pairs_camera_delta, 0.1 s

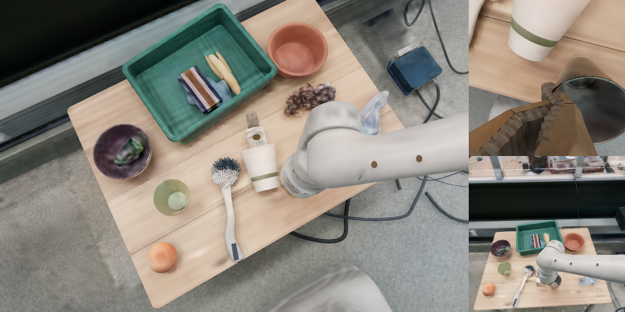R 139 64 757, -11 34 93, 74 -60 30, 3. Camera 860, 0 -25 -97

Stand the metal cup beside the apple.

position x=-1 y=-1 z=-2 rotation rx=+0.1 ry=-0.1 rz=+0.0 grip=-3
